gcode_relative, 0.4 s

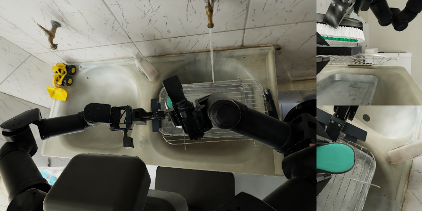R 335 -37 174, 38 39 -84, 47 -86 -19, 50. L 325 30 121, 10 -99 -8, 1 8 -100, 14. Camera 145 -196 867, 27 30 -91, 8 -95 -29

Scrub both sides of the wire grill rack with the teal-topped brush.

T1 G91 G1 X-8.3 Y4.2 Z8.6 A-0.9 B-0.4 C3.9 S1.4
T2 G91 G1 X-33.4 Y51.0 Z6.4 A-1.2 B-0.1 C4.2 S0.0
